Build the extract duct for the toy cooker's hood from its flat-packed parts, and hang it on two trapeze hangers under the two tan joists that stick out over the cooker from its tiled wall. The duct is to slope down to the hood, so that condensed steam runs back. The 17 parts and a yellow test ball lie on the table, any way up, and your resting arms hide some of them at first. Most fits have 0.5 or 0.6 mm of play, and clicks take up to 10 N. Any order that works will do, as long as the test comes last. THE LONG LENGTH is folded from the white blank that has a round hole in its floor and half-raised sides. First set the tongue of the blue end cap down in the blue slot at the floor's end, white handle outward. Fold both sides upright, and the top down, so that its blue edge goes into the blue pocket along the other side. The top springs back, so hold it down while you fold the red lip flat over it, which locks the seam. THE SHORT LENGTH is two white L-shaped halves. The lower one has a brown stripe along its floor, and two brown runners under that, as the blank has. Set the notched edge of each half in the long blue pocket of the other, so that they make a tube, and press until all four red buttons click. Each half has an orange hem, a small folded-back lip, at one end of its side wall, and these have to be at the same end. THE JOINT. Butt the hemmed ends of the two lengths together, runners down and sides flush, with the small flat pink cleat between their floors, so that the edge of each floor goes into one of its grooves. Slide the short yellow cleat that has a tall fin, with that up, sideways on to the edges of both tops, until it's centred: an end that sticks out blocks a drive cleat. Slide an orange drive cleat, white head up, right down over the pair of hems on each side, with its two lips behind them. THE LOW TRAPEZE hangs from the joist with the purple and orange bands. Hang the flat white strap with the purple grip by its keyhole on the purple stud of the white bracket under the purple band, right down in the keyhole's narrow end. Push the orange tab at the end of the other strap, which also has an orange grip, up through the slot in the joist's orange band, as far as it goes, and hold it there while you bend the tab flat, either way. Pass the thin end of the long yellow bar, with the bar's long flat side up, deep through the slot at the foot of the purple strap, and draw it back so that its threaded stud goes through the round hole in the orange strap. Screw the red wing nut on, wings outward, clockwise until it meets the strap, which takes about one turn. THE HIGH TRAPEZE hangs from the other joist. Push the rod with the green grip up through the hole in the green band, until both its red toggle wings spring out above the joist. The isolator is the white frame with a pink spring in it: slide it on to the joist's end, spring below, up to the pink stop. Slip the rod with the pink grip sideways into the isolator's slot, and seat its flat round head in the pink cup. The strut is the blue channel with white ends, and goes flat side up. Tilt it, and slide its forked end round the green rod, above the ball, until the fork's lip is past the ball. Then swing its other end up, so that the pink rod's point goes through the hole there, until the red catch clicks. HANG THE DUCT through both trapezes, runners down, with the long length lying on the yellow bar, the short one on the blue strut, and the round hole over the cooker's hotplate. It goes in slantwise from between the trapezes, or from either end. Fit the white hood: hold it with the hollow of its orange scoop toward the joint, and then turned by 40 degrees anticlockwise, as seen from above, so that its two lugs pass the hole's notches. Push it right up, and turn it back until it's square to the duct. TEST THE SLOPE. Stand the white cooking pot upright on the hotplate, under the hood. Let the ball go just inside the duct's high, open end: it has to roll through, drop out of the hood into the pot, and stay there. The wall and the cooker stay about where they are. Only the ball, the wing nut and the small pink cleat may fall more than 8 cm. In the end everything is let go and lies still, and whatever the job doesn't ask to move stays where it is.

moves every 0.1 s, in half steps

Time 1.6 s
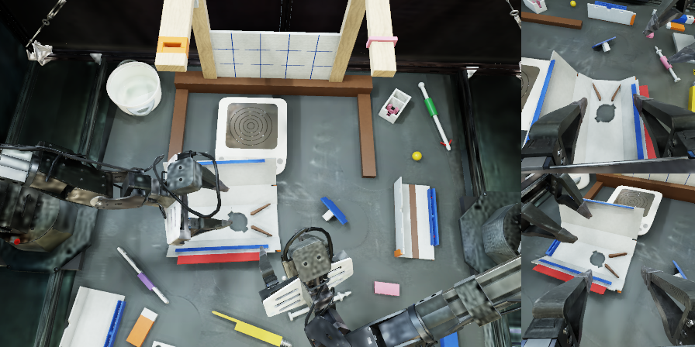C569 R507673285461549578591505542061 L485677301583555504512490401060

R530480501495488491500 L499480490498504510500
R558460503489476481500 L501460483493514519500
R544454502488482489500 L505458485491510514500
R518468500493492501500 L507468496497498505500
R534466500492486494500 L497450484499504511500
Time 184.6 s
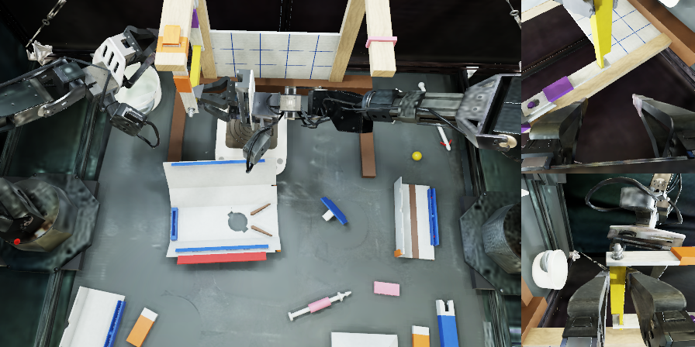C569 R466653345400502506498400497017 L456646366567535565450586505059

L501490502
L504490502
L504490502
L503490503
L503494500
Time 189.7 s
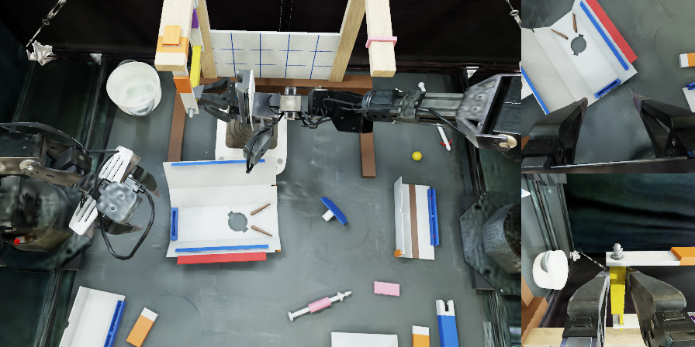C569 R466653345400502506497400497017 L449675297549585484453511412059

L478508429476504524500
L480508438480506520500
L479506436481506524500
L475504432482506529500
L477504437485508526500
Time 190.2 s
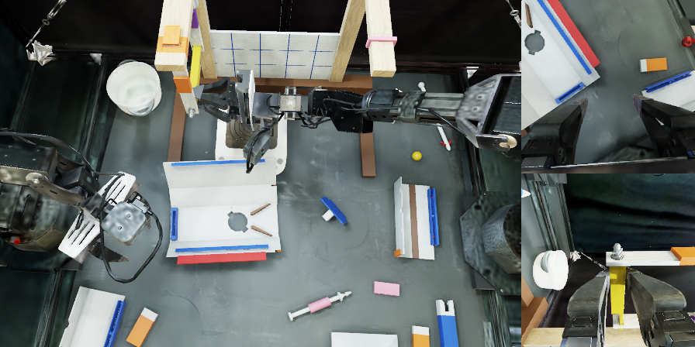C569 R466653345400502506497400497017 L445676282533589469451488413059

L476502436490508528500
L475502432491506532500
L476500439494508527500
L479502436501510528500
L482504431506510532500
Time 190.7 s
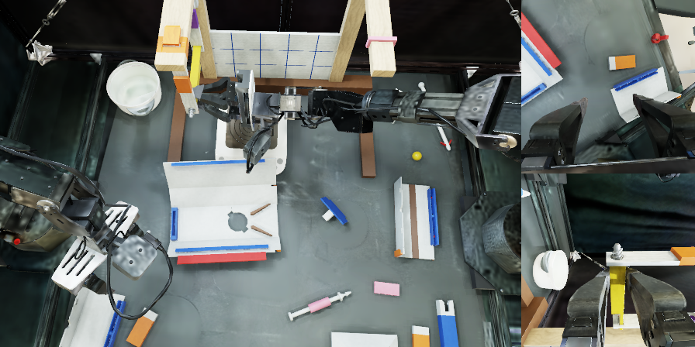C569 R466653345400502506497400497017 L440676268512593464454473415059

L485504437507512526500
L490508437513512521500
L499510432519510518500
L499514426520514517500
L501520428522516510500
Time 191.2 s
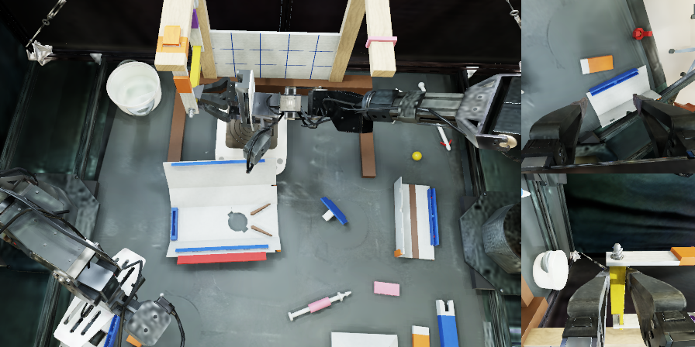C569 R466653345400502506497400497017 L439679252493597475453475415059

L508522430522514504500
L509524428524514500500
L506514452516512500500
L506516452515512495500
L511522448515508493500
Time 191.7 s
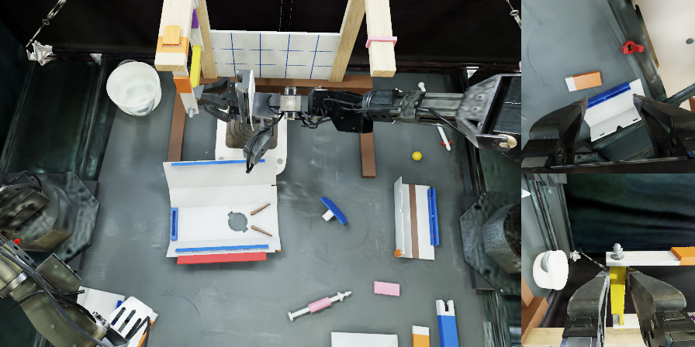C569 R466653345400502506497400497017 L441684239491599490448487416059

L507524441513512491500
L505518451510512494500
L505516464509510492500
L506516473506506492500
L502516477505506493500
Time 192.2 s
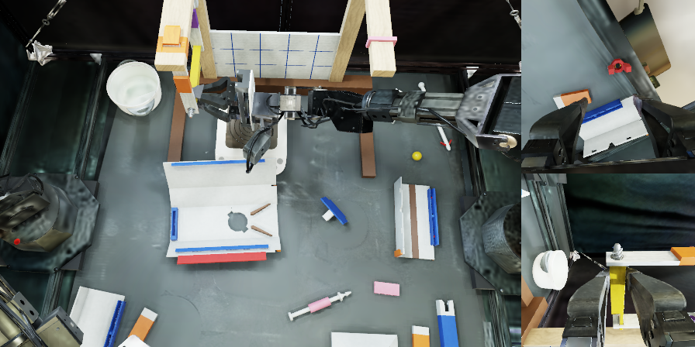C569 R466653345400502506497400497017 L442690229495600498444496418059

L503510479502506493500
L502506485502506496500
L504504489502504496500
L502504490502504496500
L501504489502506496500
